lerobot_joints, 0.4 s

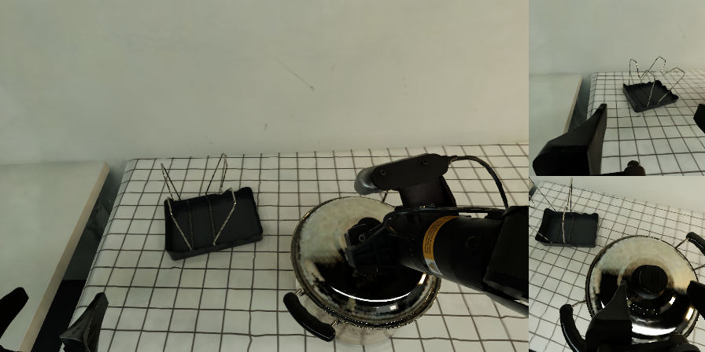R joints 51 68 -49 -31 45 50, 255 -123 215, 61 16 -77, 27 -96 1, 73. L joints 0 2 -9 -8 28 7, 172 279 210, 95 -9 -29, -9 -100 1, 100. Camera 26 10 579, 68 4 -73, 0 -100 -5
{"right_j1.pos": 51.3, "right_j2.pos": 68.3, "right_j3.pos": -48.6, "right_j4.pos": -31.3, "right_j5.pos": 44.7, "right_j6.pos": 50.2, "right_grip.pos": 72, "left_j1.pos": -0.3, "left_j2.pos": 1.5, "left_j3.pos": -8.6, "left_j4.pos": -8.4, "left_j5.pos": 27.6, "left_j6.pos": 7.3, "left_grip.pos": 100}

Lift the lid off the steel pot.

{"right_j1.pos": 47.7, "right_j2.pos": 72.7, "right_j3.pos": -46.3, "right_j4.pos": -33.1, "right_j5.pos": 36.7, "right_j6.pos": 51.2, "right_grip.pos": 51, "left_j1.pos": -1.4, "left_j2.pos": 9.8, "left_j3.pos": -23.0, "left_j4.pos": -11.9, "left_j5.pos": 31.7, "left_j6.pos": 2.9, "left_grip.pos": 100}
